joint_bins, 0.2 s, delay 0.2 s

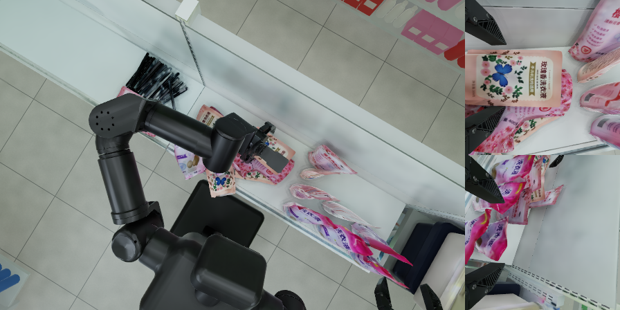R joints 52 -48 -116 -137 -76 80 48, 267 -444 264, 77 29 -57, 37 -93 3, 103. L joints 67 139 85 -127 60 70 -32, 414 57 76, 20 -24 -95, -97 11 -23, 103. Camera 265 93 989, 7 4 -100, 51 -86 0

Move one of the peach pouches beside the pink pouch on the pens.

128 128 128 128 128 128 128 255 127 127 127 128 127 126 126 158
